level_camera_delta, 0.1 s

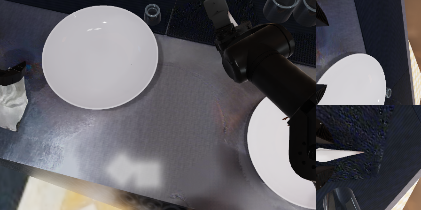R 223 840 520, 23 70 67, 86 -47 19, 40. L -360 760 402, 47 58 67, 82 -1 -57, 94. Camera 872, 0 94 33, 100 0 0

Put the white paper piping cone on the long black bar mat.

R499487499500500500511
